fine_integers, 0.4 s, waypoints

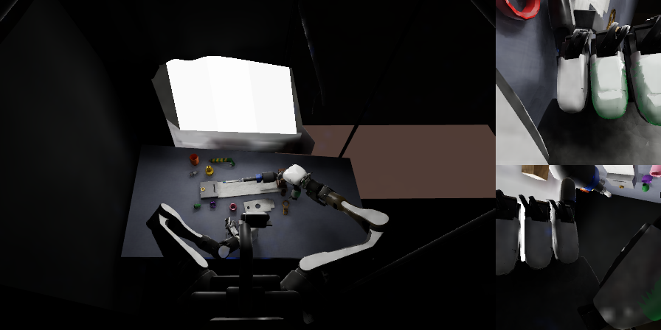R 448 -171 120, -11 56 -82, -86 -47 -21, 91, tips 25 133 71, 28 15 79, 19 75 5, 35 73 -7, 50 72 -24. L 313 44 13, 52 14 -84, 26 -96 0, 49, tips 37 -116 67, 38 -41 71, 19 -76 8, 34 -74 -5, 46 -74 -24. Camera -182 24 1294, 54 -1 -84, 0 -100 1
44788,-17062,12034,-23007,12644,5270,9097,2454,13316,7051,2760,1520,7854,1921,7532,490,3523,7302,-724,4970,7208,-2405,31345,4384,1350,-29170,-3924,-8593,4930,3739,-11557,6701,3848,-4101,7075,1911,-7591,805,3405,-7353,-538,4589,-7374,-2405

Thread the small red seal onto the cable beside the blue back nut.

44779,-17074,12027,-23009,12647,5271,9468,2455,13300,7054,2769,1554,7855,1921,7532,490,3527,7303,-719,4969,7208,-2406,31237,4300,1075,-29188,-4032,-8559,0,3852,-10319,6576,3786,-5211,6851,1911,-7591,804,3405,-7353,-539,4583,-7373,-2411
